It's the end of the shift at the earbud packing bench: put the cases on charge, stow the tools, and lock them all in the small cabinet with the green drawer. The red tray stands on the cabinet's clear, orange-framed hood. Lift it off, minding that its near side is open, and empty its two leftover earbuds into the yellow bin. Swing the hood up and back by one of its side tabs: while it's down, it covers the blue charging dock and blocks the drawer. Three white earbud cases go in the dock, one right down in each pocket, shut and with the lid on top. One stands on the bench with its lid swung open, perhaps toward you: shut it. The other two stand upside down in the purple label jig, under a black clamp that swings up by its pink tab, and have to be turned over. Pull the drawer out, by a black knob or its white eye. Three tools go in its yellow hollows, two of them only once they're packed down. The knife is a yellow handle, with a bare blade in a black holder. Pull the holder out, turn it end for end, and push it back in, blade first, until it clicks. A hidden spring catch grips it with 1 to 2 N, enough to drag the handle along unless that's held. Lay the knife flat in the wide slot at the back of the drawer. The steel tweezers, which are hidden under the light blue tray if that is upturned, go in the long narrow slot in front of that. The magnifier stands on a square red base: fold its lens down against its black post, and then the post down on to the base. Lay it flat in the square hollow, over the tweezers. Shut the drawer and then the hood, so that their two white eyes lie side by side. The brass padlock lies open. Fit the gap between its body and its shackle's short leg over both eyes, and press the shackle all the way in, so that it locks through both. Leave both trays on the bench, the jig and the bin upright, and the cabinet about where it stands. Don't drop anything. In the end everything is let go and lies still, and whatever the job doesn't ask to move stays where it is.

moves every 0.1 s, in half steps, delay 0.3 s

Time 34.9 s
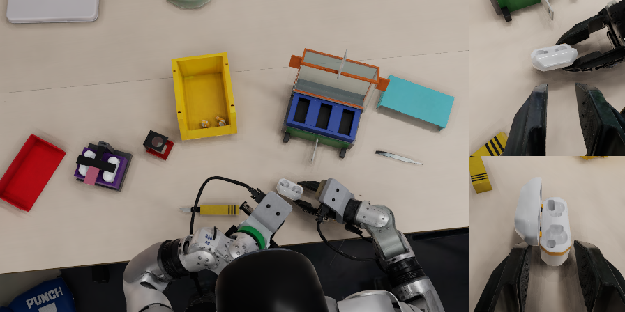C574 R532729300417539540543500590033e581697238 L523714289549565558576500435021e462698257

R500500500500500500479 L500500500500500500491
R498500500500500500479
R498500500500500500479
hold
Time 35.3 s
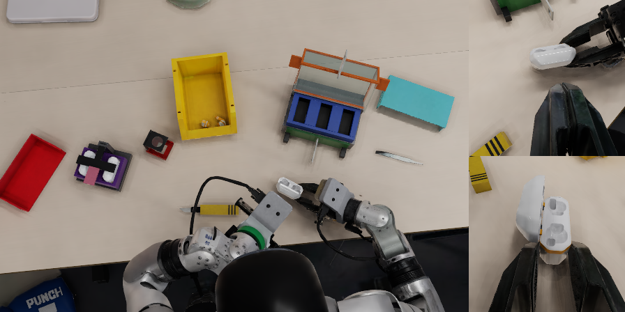C574 R532729300417539540543500590022e581697238 L523714289549565558576500435000e463698257

L510516514
L521534528500502500500
L518546534
L511550527
L510530524
L512510525
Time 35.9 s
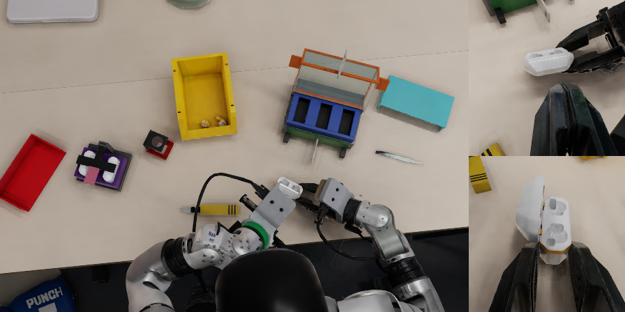C574 R532729300417539540544499590022e581697238 L526719292551565556575499434000e464699257

L511496527
L511492527
L509494528
L509498528
